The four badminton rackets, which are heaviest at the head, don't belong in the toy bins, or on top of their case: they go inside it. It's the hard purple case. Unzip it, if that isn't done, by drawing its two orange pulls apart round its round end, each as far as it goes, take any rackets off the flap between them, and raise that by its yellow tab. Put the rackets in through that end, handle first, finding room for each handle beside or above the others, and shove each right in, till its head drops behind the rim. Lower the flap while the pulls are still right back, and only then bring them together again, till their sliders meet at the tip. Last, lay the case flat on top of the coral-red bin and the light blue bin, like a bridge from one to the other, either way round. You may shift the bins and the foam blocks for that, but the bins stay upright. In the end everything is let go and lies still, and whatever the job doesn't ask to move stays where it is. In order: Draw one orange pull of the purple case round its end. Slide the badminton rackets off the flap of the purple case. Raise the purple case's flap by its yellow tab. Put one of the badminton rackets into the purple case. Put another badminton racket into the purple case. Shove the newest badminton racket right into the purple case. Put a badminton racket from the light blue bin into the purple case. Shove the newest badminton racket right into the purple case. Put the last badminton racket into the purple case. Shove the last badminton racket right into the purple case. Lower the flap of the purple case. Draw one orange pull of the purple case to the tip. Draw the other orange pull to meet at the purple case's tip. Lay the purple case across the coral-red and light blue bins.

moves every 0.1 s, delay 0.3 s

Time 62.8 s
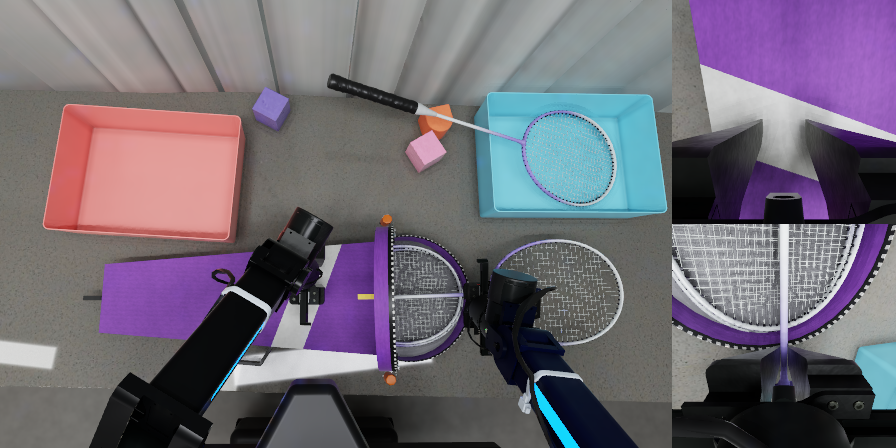C579 R566714257506595531494469595008 L499710265525597499500499400031

R465511499499503500493 L501511501
R472511500499503500493 L501511501
R476509500 L501511501
R489505500500503498521 L501511501
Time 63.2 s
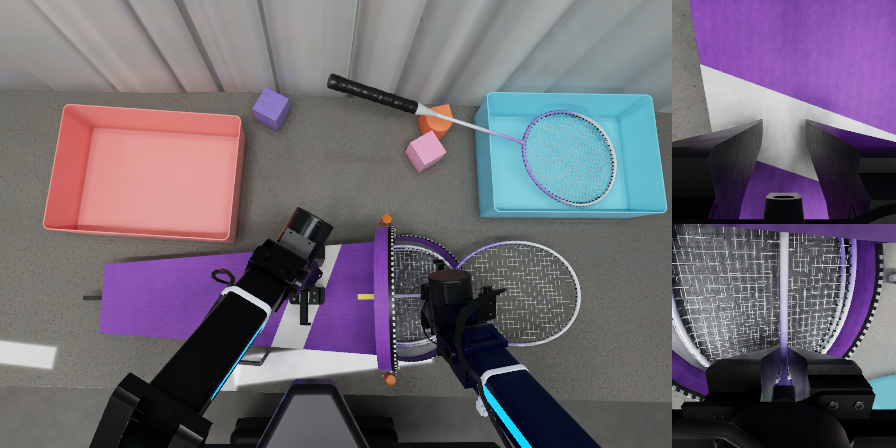C579 R549717256505595530495470595008 L499710265525597499500499400031

R499502499500502498521 L501511501
R504501499500502498515 L501511501
R504502498 L501511501
R504502497 L501511501
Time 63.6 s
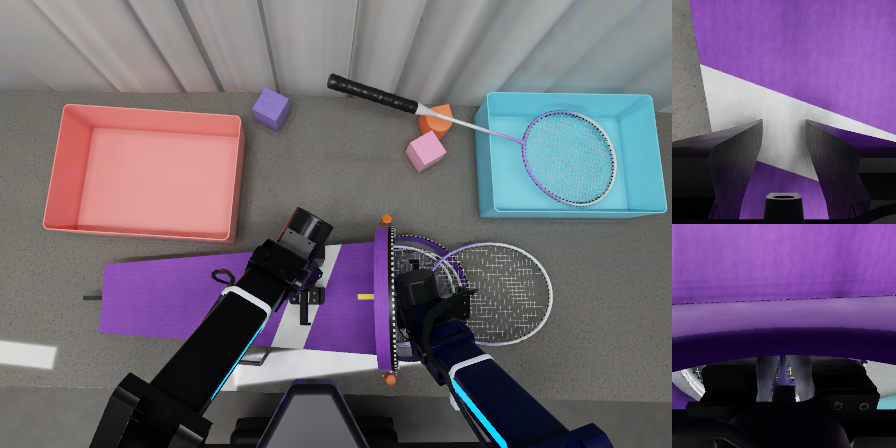C579 R542719257504595531496469595019 L499710265525597499500499400031

R504502496498501498500 L501511501
R504502496 L501511501
R502502497 L501511501
R501502499 L501511501
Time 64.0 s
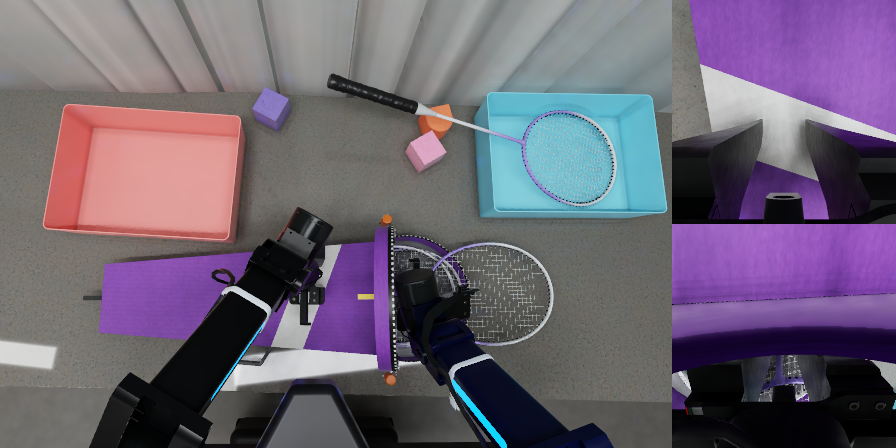C579 R542719257504595532497468595027 L499710265525597499500499400031

L501511501
L501511501
L501511501
L501511501
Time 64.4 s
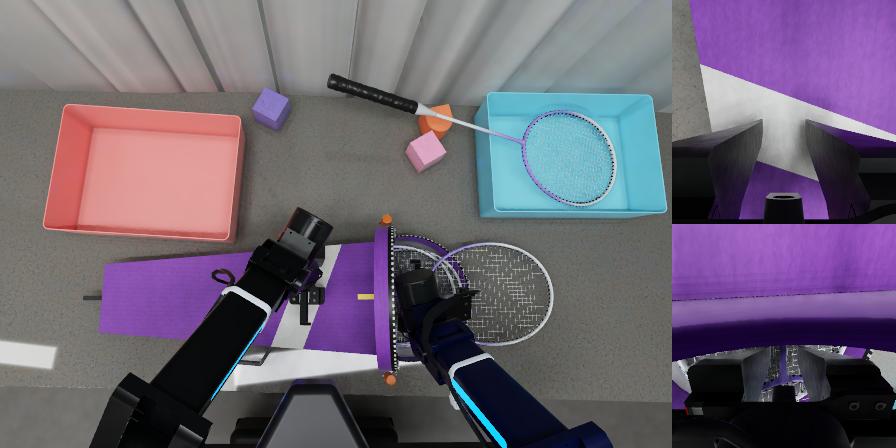C579 R543719256506595530497470595027 L499710265525597499500499400031

R503494500496500503500 L501511501
R506489499492500506500 L501511501
R515478496484499512500 L501511501
R521471493478497516500 L501511501
R538474492480497511491 L501511501
R550482489484496504491 L501511501
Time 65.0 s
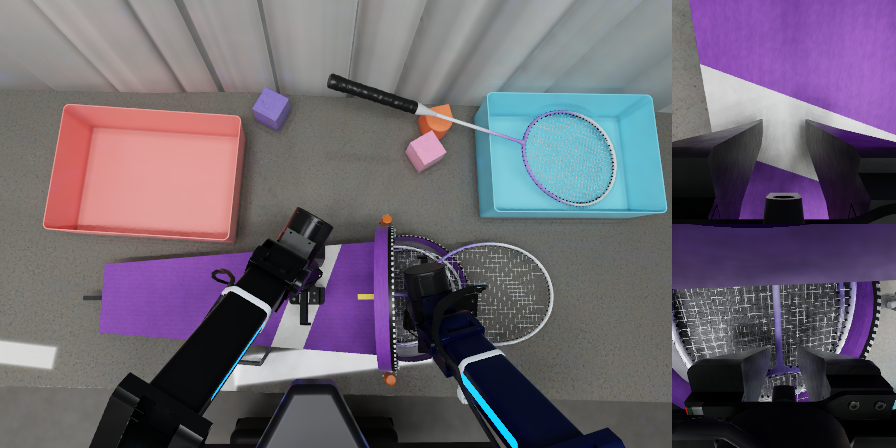C579 R546715257500598521501479598027 L499710265525597499500499400031

R565492490490497494494 L501511501
R573496493495497489500 L501511501
R579497497498497485500 L501511501
R581497499499497484500 L501511501
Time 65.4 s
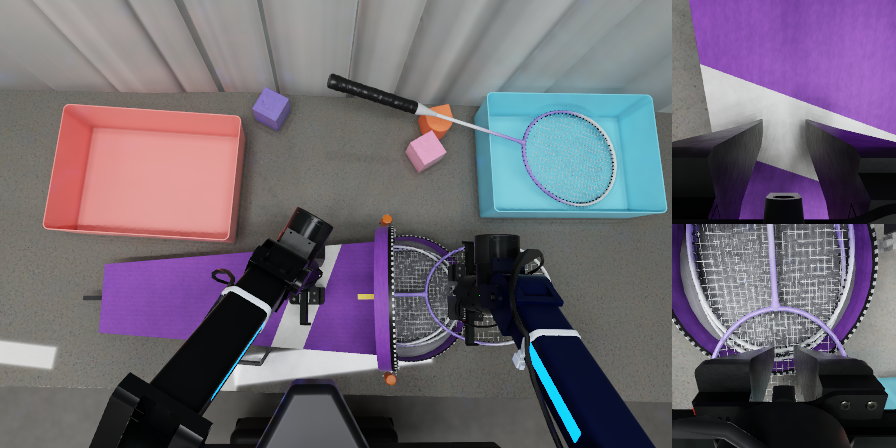C579 R566707257494600503502497600019 L499710265525597499500499400031

R580497500499497484500 L501511501
R580498501499498484500 L501511501
R567505503500498486500 L501511501
R555513503500498489500 L501511501
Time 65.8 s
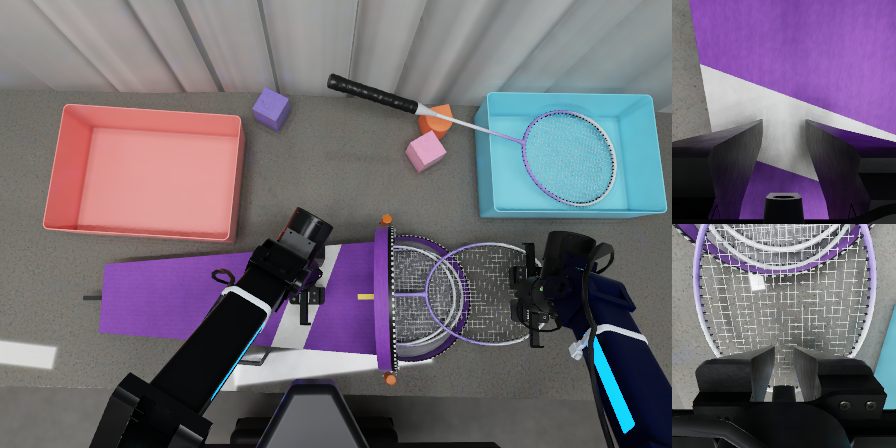C579 R593706256511599500501500600018 L499710265525597499500499400031

R530524503500497494500 L501511501
R513530503501498496500 L501511501
R489524504 L501511501
R476515503 L501511501
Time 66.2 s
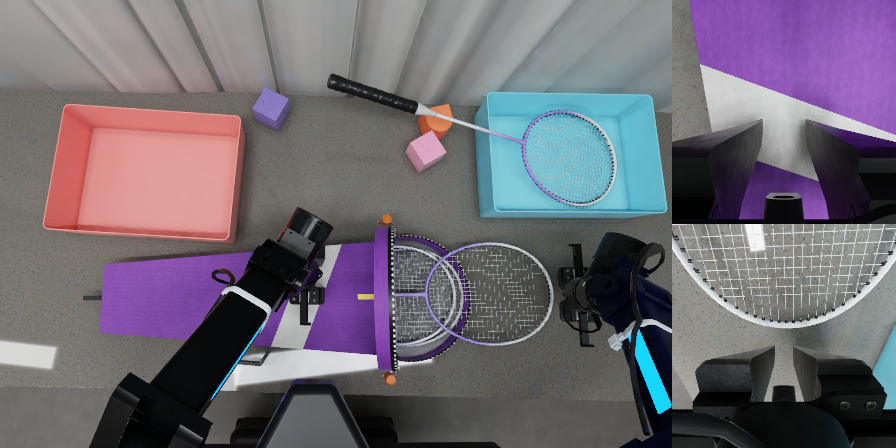C579 R618711256527596499501501600018 L499710265525597499500499400031

R465505504 L501511501
R459500503 L501511501
R446501502501499505500 L501511501
R436506499500498510500 L501511501
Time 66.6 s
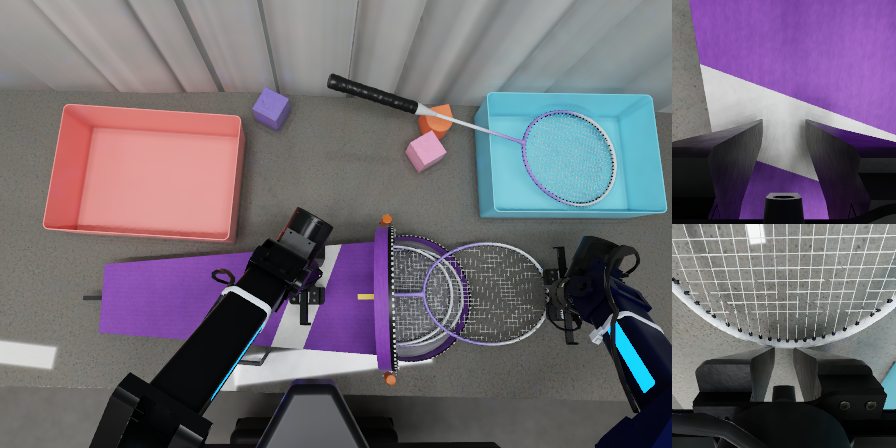C579 R614717256531595499499501600018 L499710265525597499500499400031

R426511499500497515500 L501511501
R441505497500500509500 L501511501
R448504496500501507500 L501511501
R450504496500501506500 L501511501
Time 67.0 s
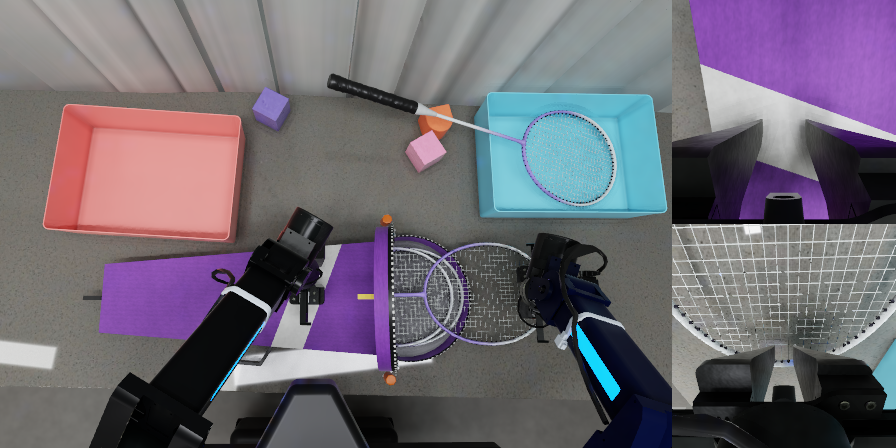C579 R597715257535594501498499600018 L499710265525597499500499400031

R455505495499501506500 L501511501
R460505495499501506500 L501511501
R465505495499501506500 L501511501
R467505495499500506500 L501511501
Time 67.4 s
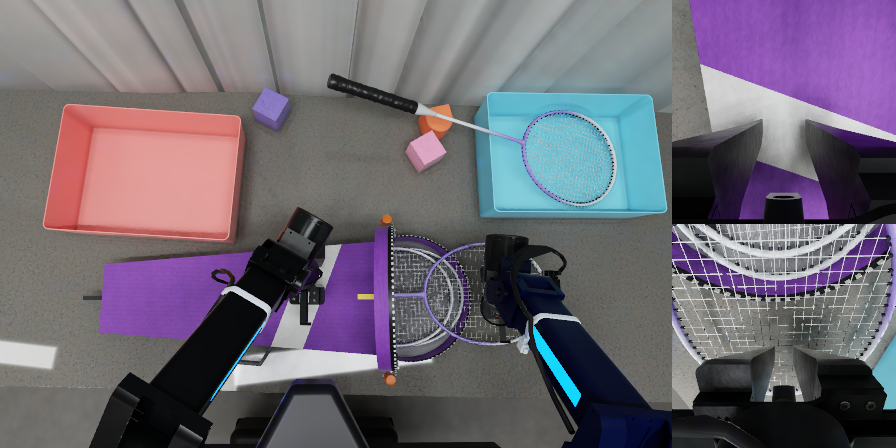C579 R583715257534594502498498600018 L499710265525597499500499400031

R475500495499500506500 L501511501
R482495495498500506500 L501511501
R494480503501501506500 L501511501
R503465515504501506500 L501511501
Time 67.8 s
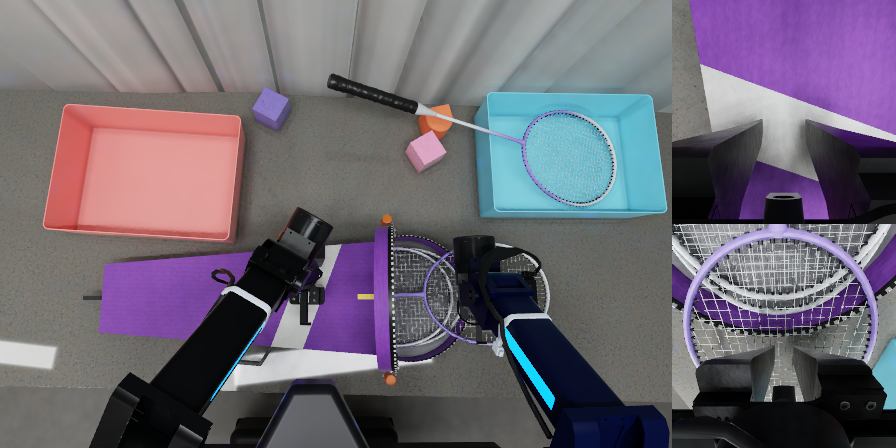C579 R572715257532595502498498600018 L499710265525597499500499400031

R515463537511502510514 L501511501
R522469550514502514514 L501511501
R526473559516502517508 L501511501
R525476564518501518500 L501511501
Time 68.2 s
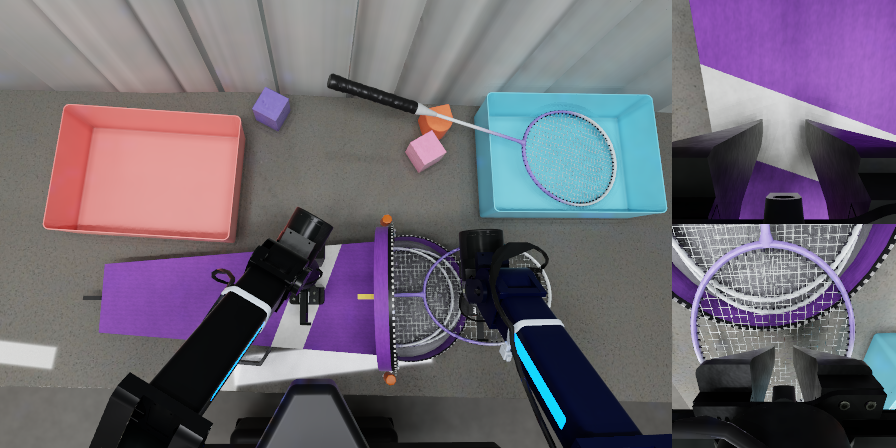C579 R573705263524597507501492600024 L499710265525597499500499400031

R525483565519500518500 L501511501
R525487567520500518500 L501511501
R523495570521499518500 L501511501
R522501571522499518500 L501511501
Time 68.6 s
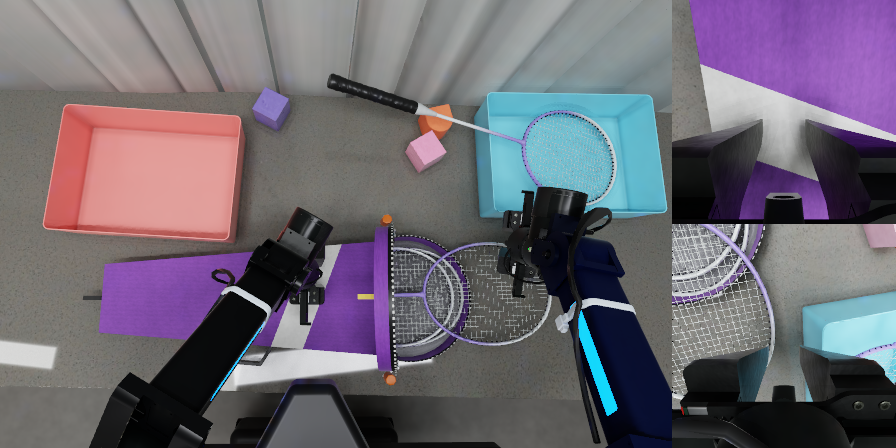C579 R584696283508596525509474596031 L499710265525597499500499400031

R518511569522499518500 L501511501
R515517567522499518500 L501511501
R509515552517499515500 L501511501
R504509536513499511500 L501511501
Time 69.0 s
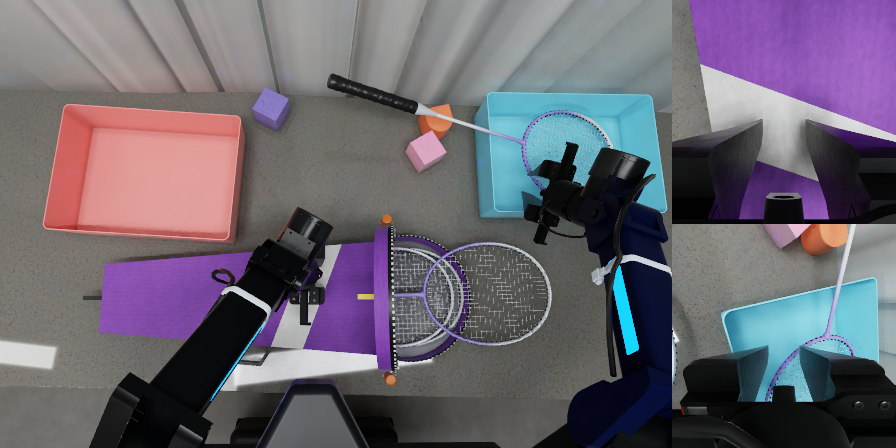C579 R596697313486584552521451585031 L499710265525597499500499400031

R500500520508499506500 L501511501
R498497510505499503500 L501511501
R498497505503499501500 L501511501
R498498504503498501500 L501511501
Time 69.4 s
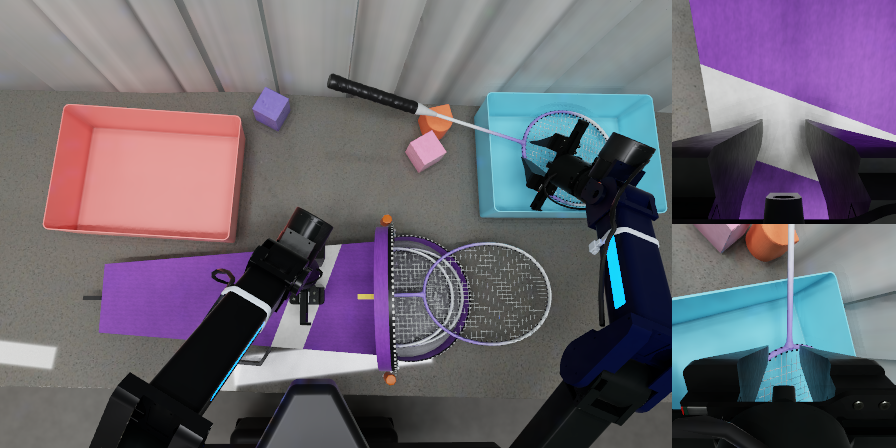C579 R599703326476574563529444577031 L499710265525597499500499400031

R498498503 L501511501
R498498503 L501511501
R500500502 L501511501
R500500502 L501511501
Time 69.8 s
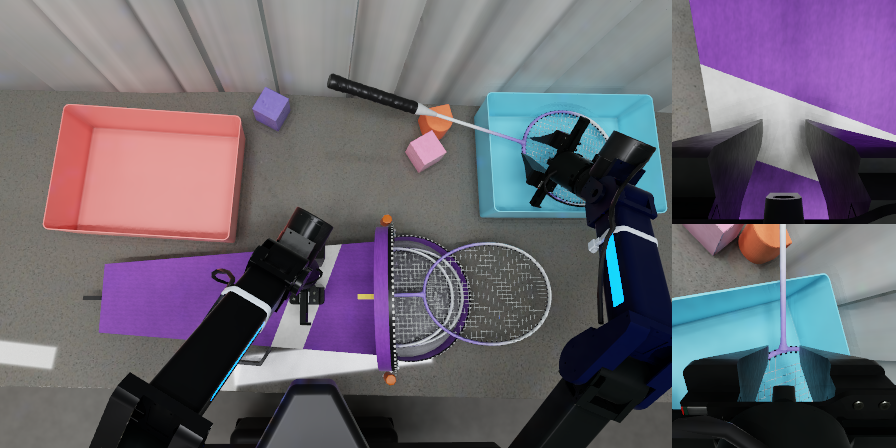C579 R599702327475573564529442576031 L499710265525597499500499400031

L501511501
L501511501
L501511501
L501511501
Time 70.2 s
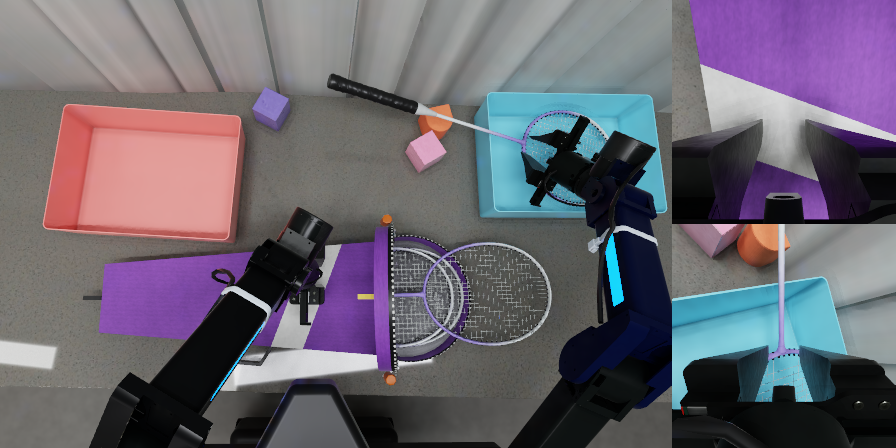C579 R598702328474571565529441576031 L499710265525597499500499400031

R494496492498499499500 L501511501
R489492484496499499500 L501511501
R476484467492497498500 L501511501
R467477455490495497500 L501511501
R460483446488493497500 L501511501
R460492442487493497500 L501511501
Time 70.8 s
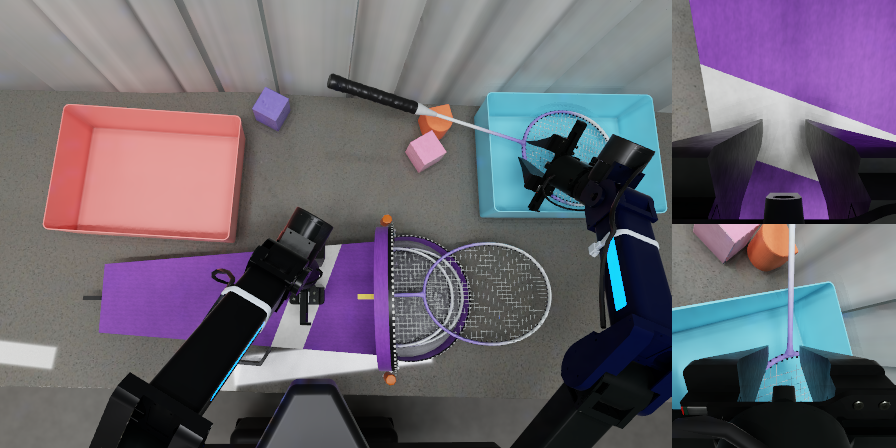C579 R594700321473574561527445579031 L499710265525597499500499400031

R459504439487493497500 L501511501
R460508439487493497500 L501511501
R460511441488494497500 L501511501
R460512441488494497500 L501511501
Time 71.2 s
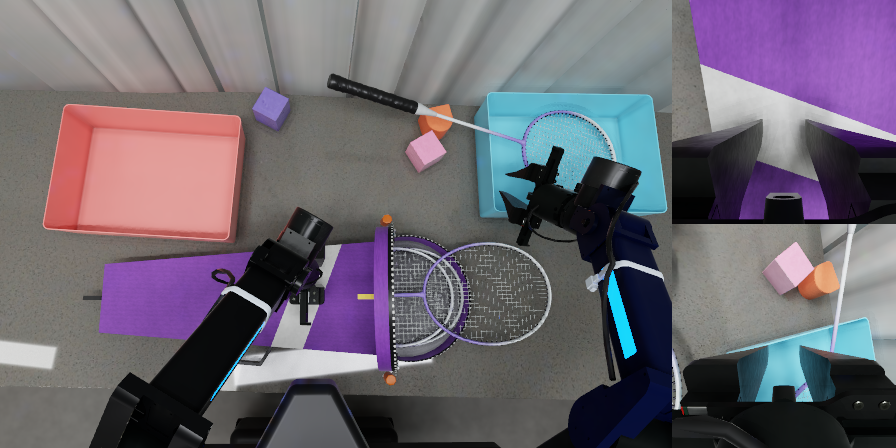C579 R579695300470583547518457588031 L499710265525597499500499400031

R460516442489494496500 L501511501
R461518443489494496500 L501511501
R462523446489494496500 L501511501
R464525449489494497500 L501511501
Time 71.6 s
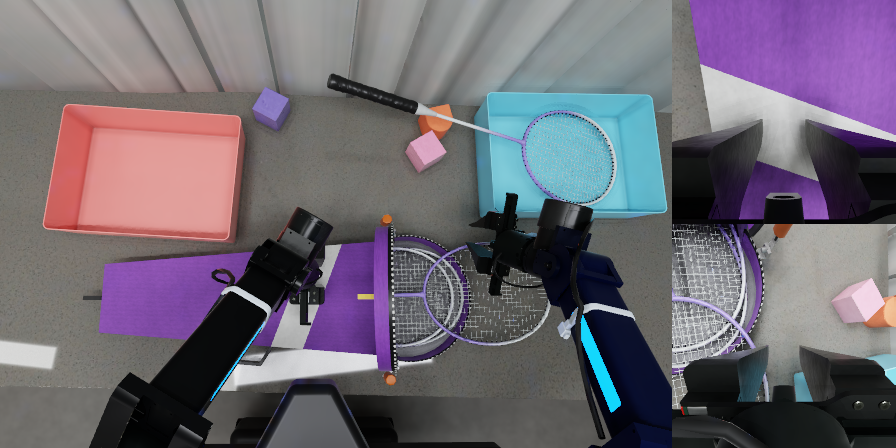C579 R565699280468589533509468594031 L499710265525597499500499400031

R473521462492496497500 L501511501
R483515474494498497500 L501511501
R494506488498500497500 L501511501
R499501494 L501511501
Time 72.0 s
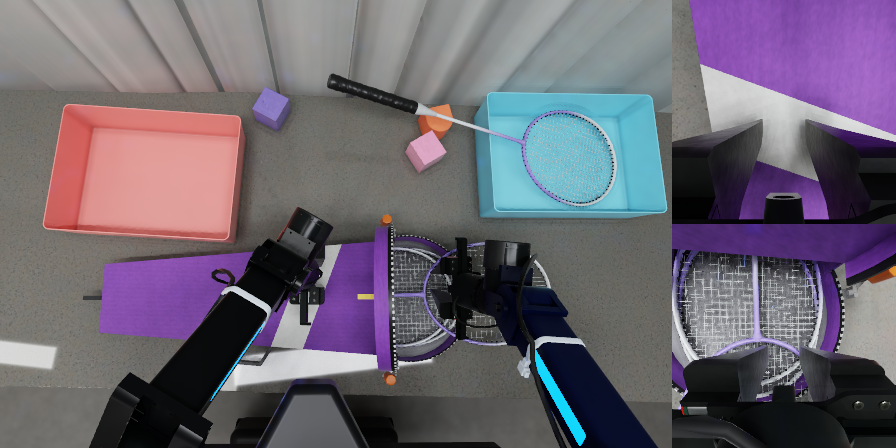C579 R550708260468593517498482598031 L499710265525597499500499400031

R502499497 L501511501
R502500497 L501511501
R501500496 L501511501
R501500496 L501511501
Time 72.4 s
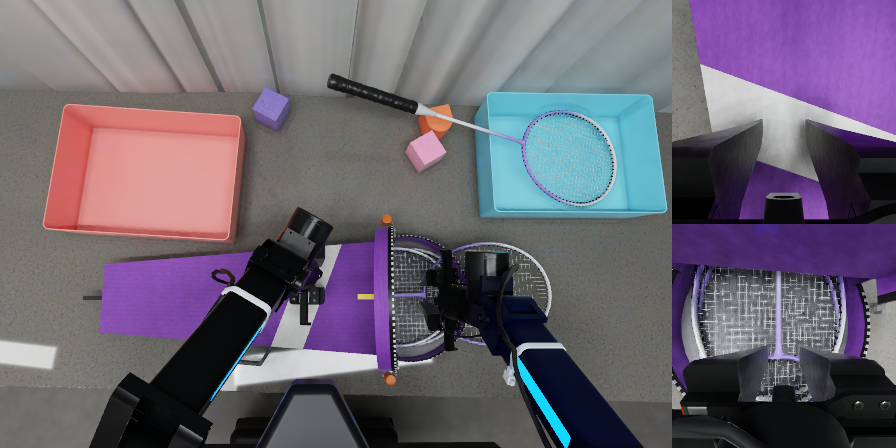C579 R546711256469594514496484599031 L499710265525597499500499400031

R501500497 L501511501
R501500497 L501511501
R501500498 L501511501
L501511501
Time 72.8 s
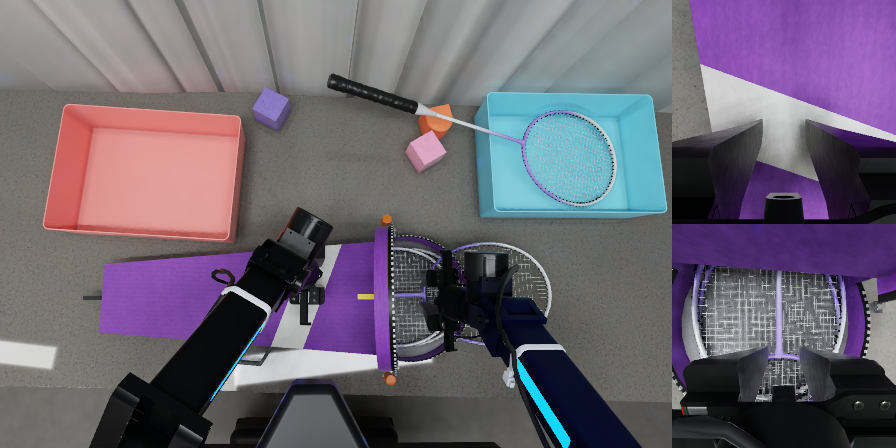C579 R547711256470594514496484599031 L499710265525597499500499400031

L501511501
L501511501
L501511501
R499503500 L501511501
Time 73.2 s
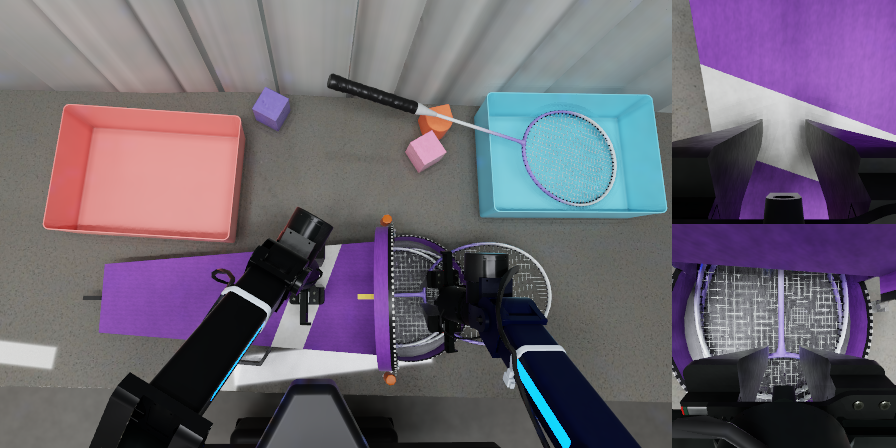C579 R547711255471595513497485599031 L499710265525597499500499400031

R498506501 L501511501
R495514502 L501511501
R493521503 L501511501
R493521504 L501511501
R493519505 L501511501
R496511504501500501468 L501511501
R498505501500500501468 L501511501
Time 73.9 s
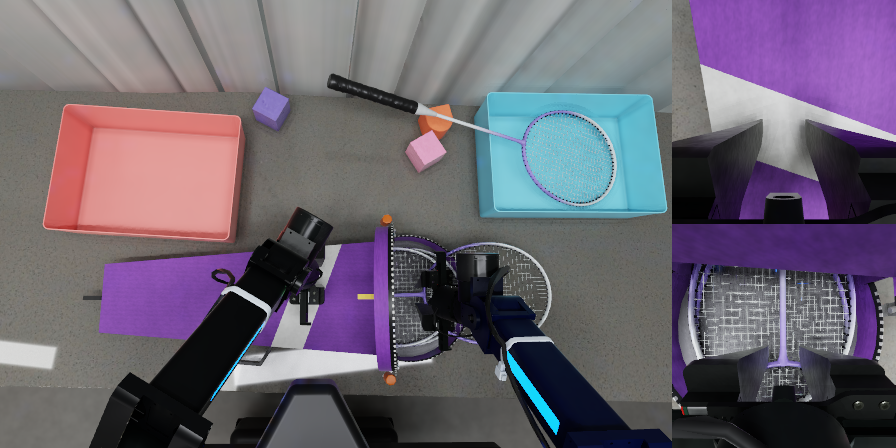C579 R545716256471595513496486599031 L499710265525597499500499400031

R499501501500500501483 L501511501
R499501501500500501493 L501511501
R500501500500500501493 L501511501
R502500500500500501493 L501511501
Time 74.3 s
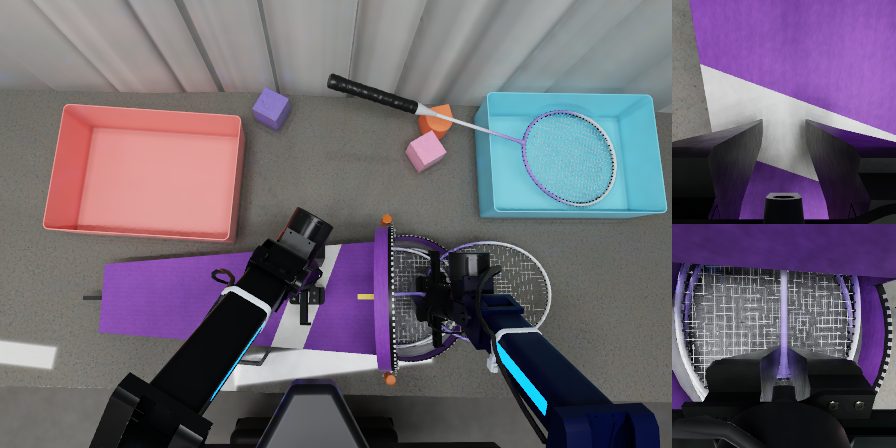C579 R544720256471595513496485599008 L499710265525597499500499400031

R507497499 L501511501
R512495498 L501511501
R511495498500501501493 L501511501
R505495499 L501511501
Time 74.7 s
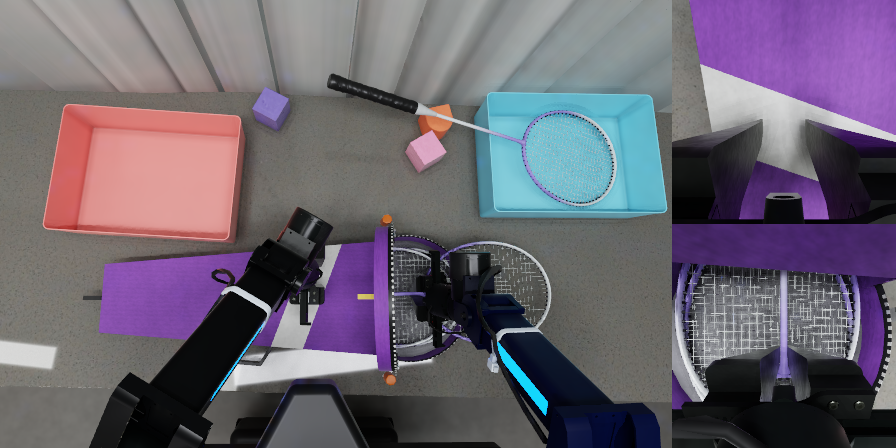C579 R544720256469594513497485599008 L499710265525597499500499400031

R496496500500500503493 L501511501
R490497500500499503493 L501511501
R484498500 L501511501
R480498501 L501511501
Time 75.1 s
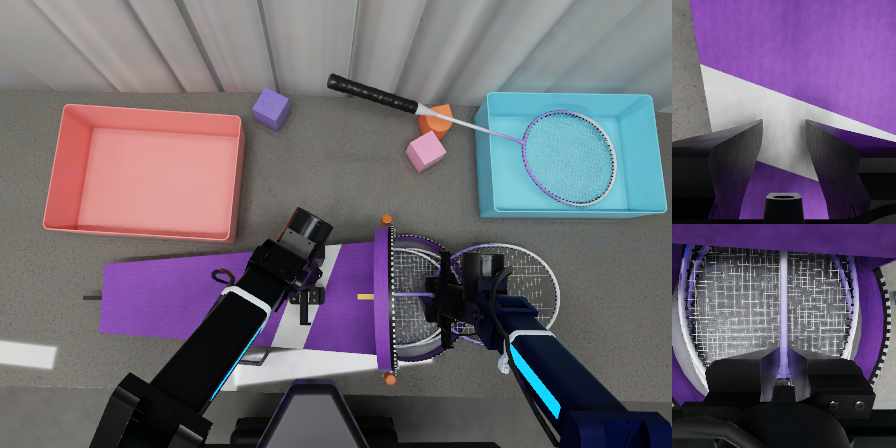C579 R548719256469594513499486599008 L499710265525597499500499400031

R479499502 L501511501
R479500501 L501511501
R482501501 L501511501
R484502501 L501511501
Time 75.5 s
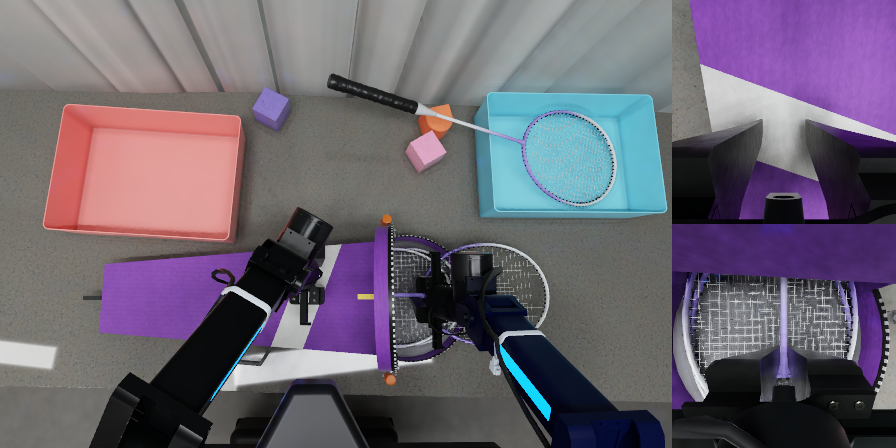C579 R541718256467594513497486599008 L499710265525597499500499400031

R489502501501501499493 L501511501
R491502501 L501511501
R496501501 L501511501
L501511501
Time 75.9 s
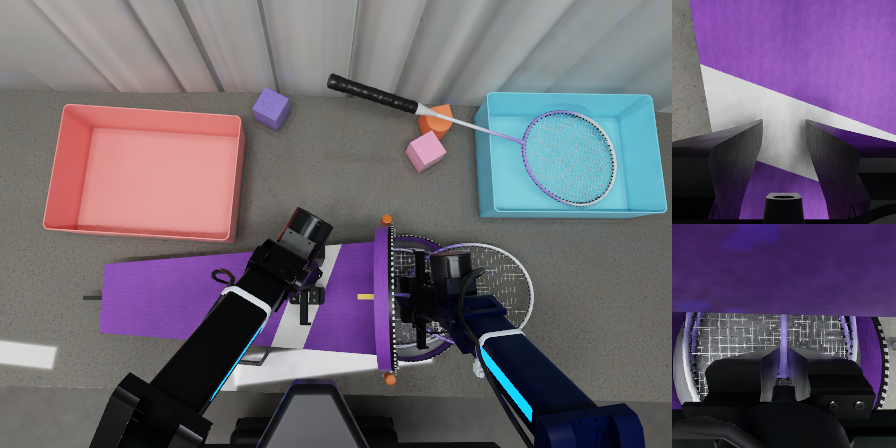C579 R535718256466593513498486599008 L499710265525597499500499400031

L501511501
L501511501
L501511501
L501511501
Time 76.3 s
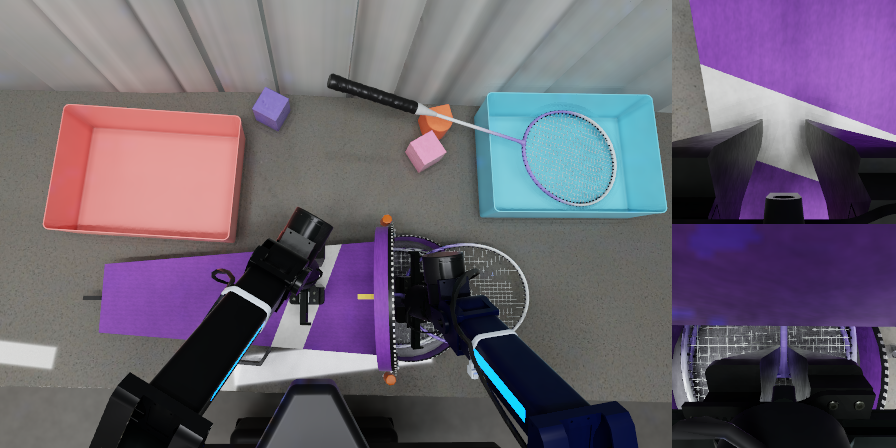C579 R534719256467593513498485599008 L499710265525597499500499400031

L501511501
L501511501
R500500500500500499521 L501511501
R500500500500500499521 L501511501
R500499500500500500515 L501511501
L501511501
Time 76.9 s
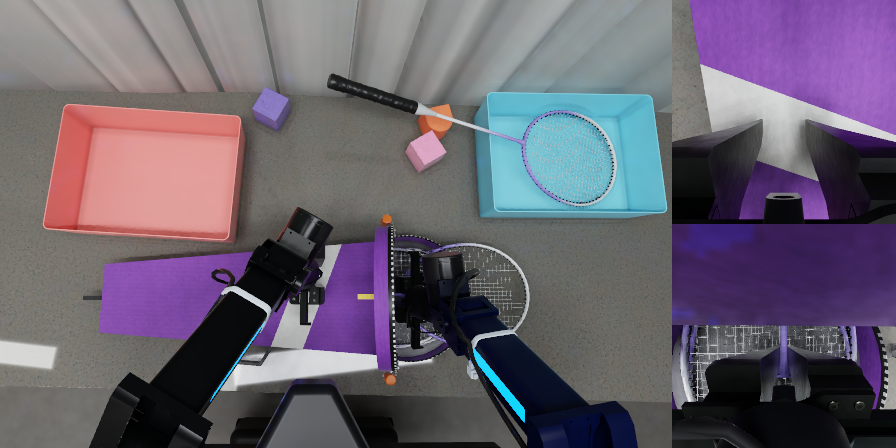C579 R534719256467594514498485599010 L499710265525597499500499400031

R505487499495501495500 L501511501
R509475498491502490500 L501511501
R526471496489502485500 L501511501
R541474492488502483500 L501511501
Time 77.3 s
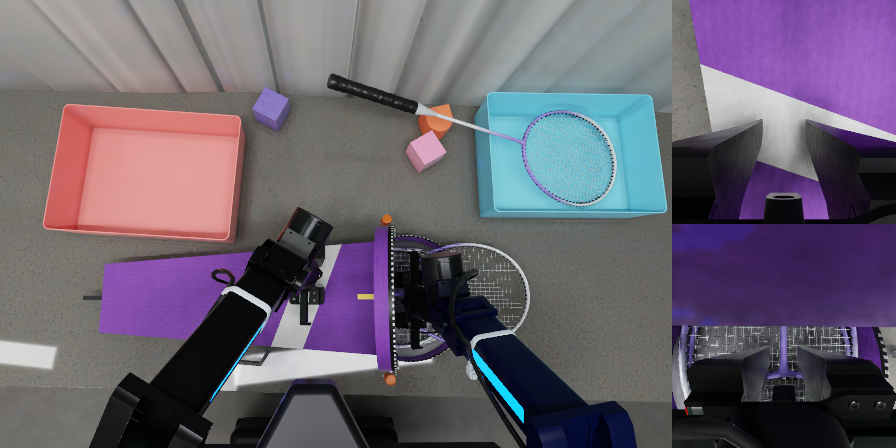C579 R534718256469594512498486599027 L499710265525597499500499400031

R563485492491501482491 L501511501
R576493494495500482491 L501511501
R583497496497499482494 L501511501
R583496498499498483500 L501511501
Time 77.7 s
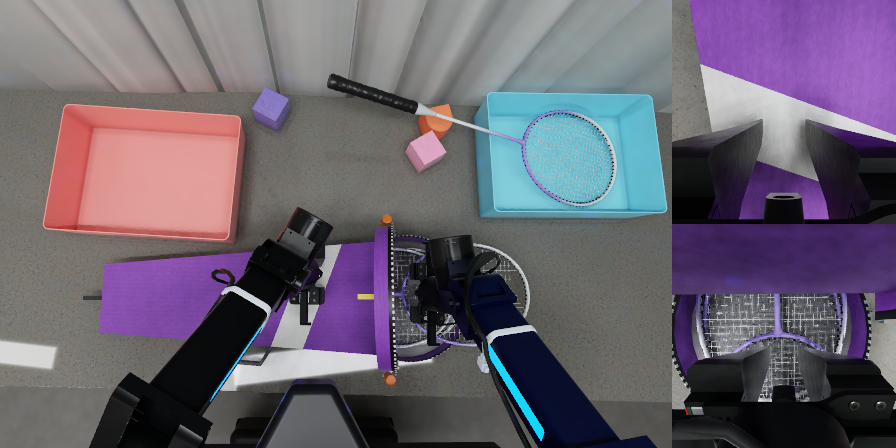C579 R544708257485599504500496600026 L499710265525597499500499400031

R583496500499498483500 L501511501
R583496501499498483500 L501511501
R577501501499497484500 L501511501
R571505500499497486500 L501511501
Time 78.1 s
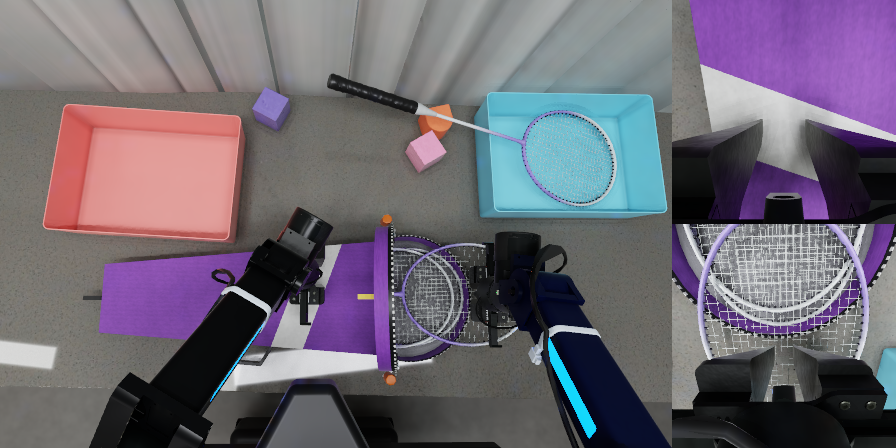C579 R579707256509600501502499600019 L499710265525597499500499400031

R551517501499498490500 L501511501
R534527503500498493500 L501511501
R509529503500498496500 L501511501
R494525501 L501511501
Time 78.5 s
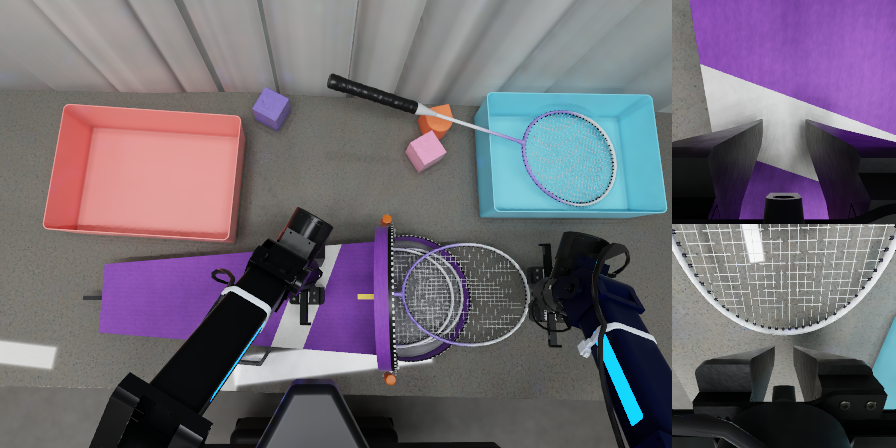C579 R605709256526597500501500600019 L499710265525597499500499400031

R477513501 L501511501
R467505501 L501511501
R462500500 L501511501
R460498499 L501511501
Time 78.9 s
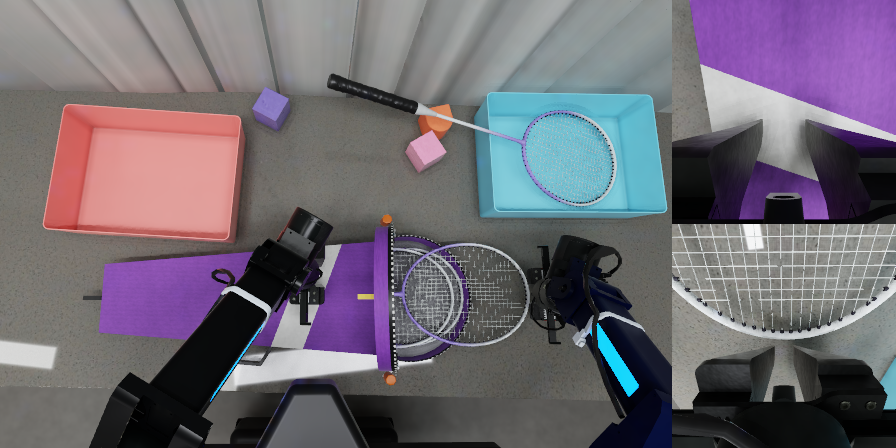C579 R605718256528596500499500600019 L499710265525597499500499400031

R460497498 L501511501
R461496497500501501500 L501511501
R465496497 L501511501
R468497497 L501511501
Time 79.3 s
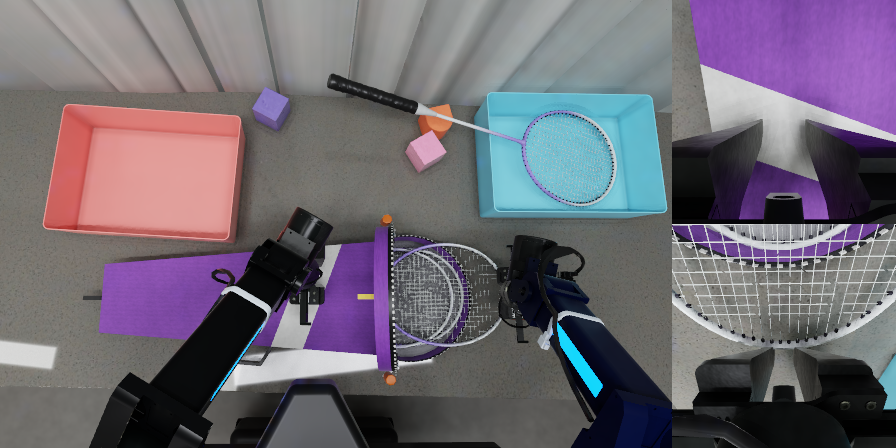C579 R589718257529596502498499600019 L499710265525597499500499400031

R473498496 L501511501
R476499496 L501511501
R480499496 L501511501
R483499497 L501511501
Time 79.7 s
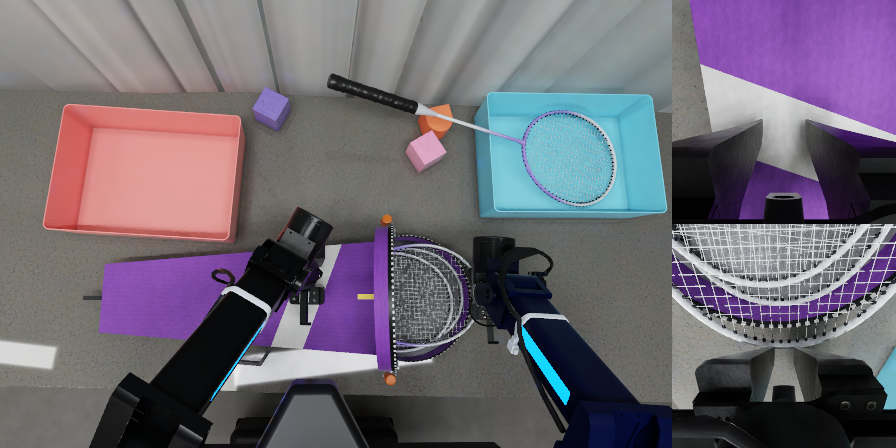C579 R576717256529596502498498600019 L499710265525597499500499400031

R491494497 L501511501
R497489498 L501511501
R504475508502501502500 L501511501
R508464517504501505500 L501511501
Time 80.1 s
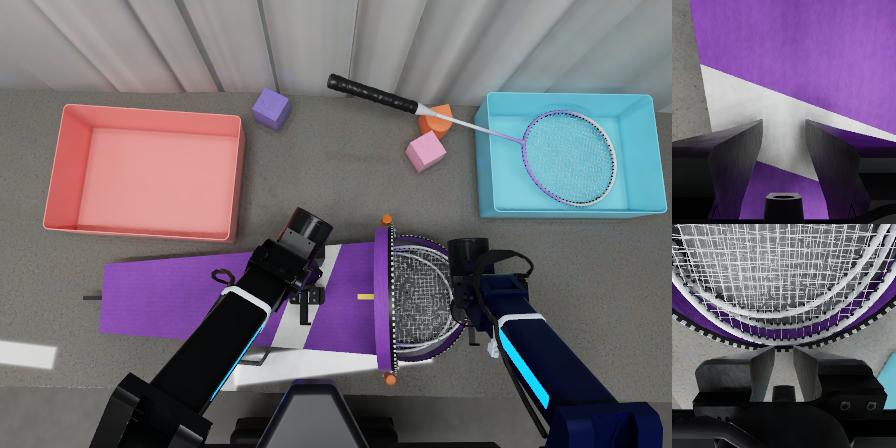C579 R570716256529596502498499600019 L499710265525597499500499400031

R518463536509502510513 L501511501
R524468550513502513513 L501511501
R528473559516502515508 L501511501
R527477562517501517500 L501511501
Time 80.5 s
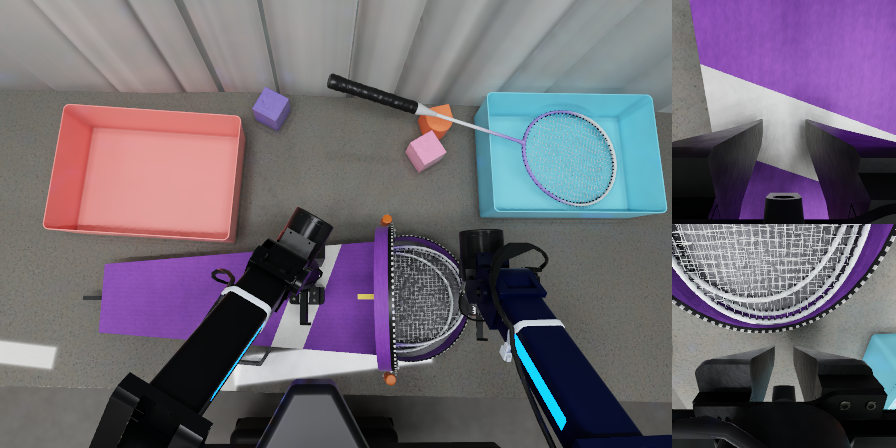C579 R573705263523597507501492600024 L499710265525597499500499400031

R527483565518500517500 L501511501
R527487567519500517500 L501511501
R525497568520500518500 L501511501
R524503569521500518500 L501511501
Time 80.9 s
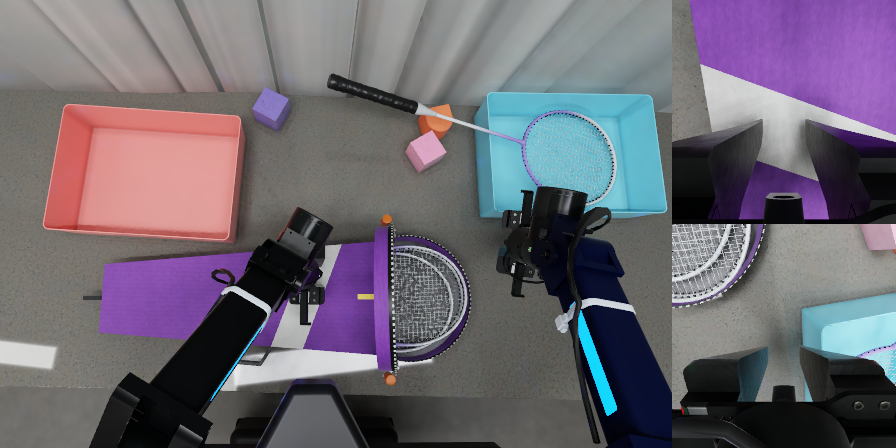C579 R585695287504596529510471595031 L499710265525597499500499400031

R520513568521500518500 L501511501
R517517567522500517500 L501511501
R510516550517499514500 L501511501
R506511535512499510500 L501511501
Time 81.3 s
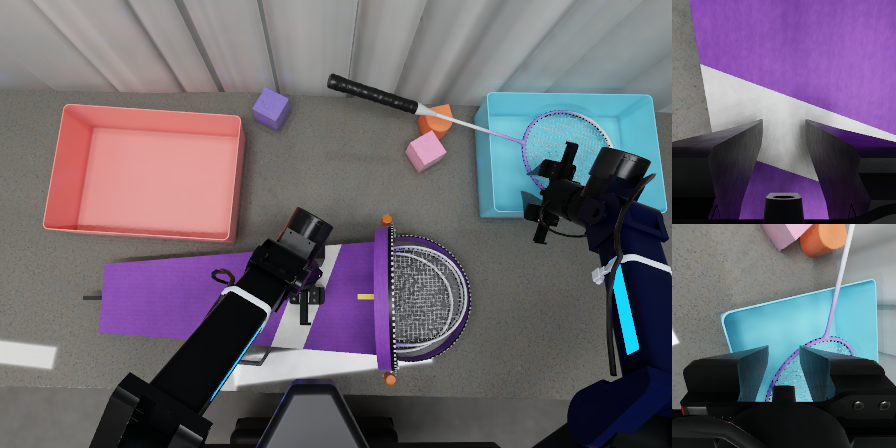C579 R595697313485584552521451585031 L499710265525597499500499400031

R502502519507499505500 L501511501
R501499509504500502500 L501511501
R500499504 L501511501
R500500503 L501511501
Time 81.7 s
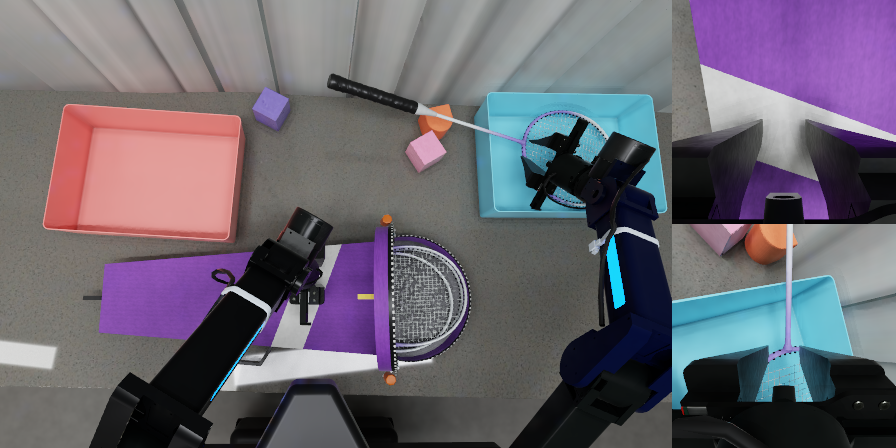C579 R598702327475573564529443577031 L499710265525597499500499400031

R500500503 L501511501
R500500503 L501511501
L501511501
L501511501
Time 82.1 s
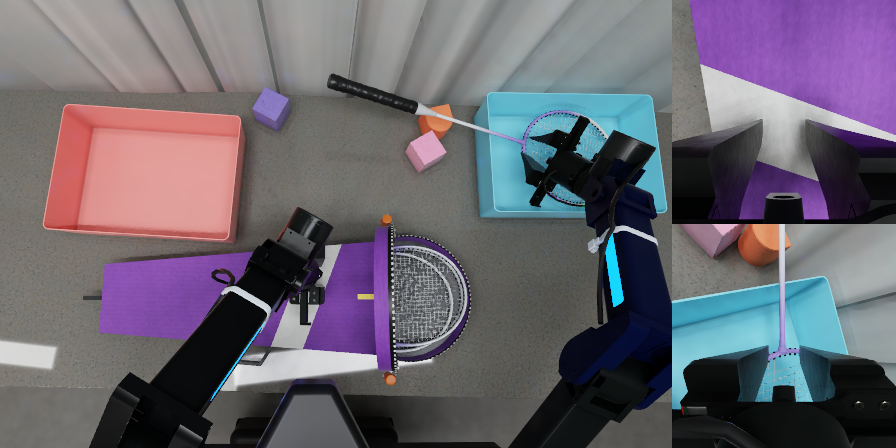C579 R598702327475572565529442576031 L499710265525597499500499400031

L501511501
L501511501
L501511501
L501511501
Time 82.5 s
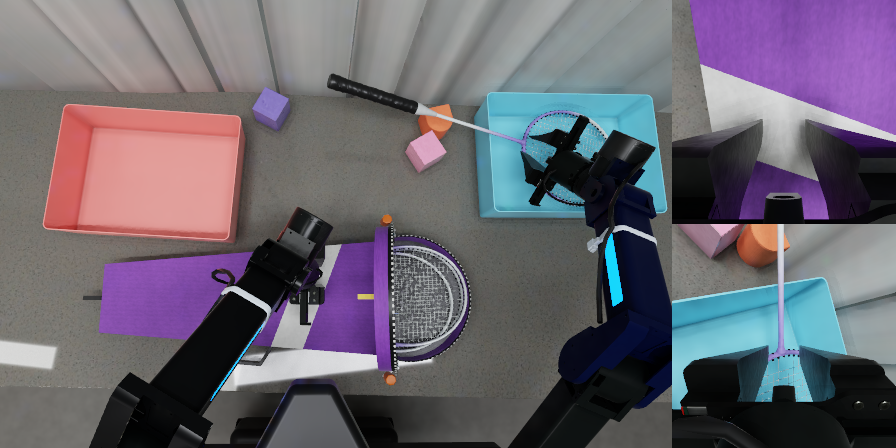C579 R598702328475572565529442576031 L499710265525597499500499400031

L501511501
R500503502 L501511501
R499505504 L501511501
R496511509 L501511501
R493515514 L501511501
R491516514 L501511501
R491514512 L501511501
R496508507499500500469 L501511501
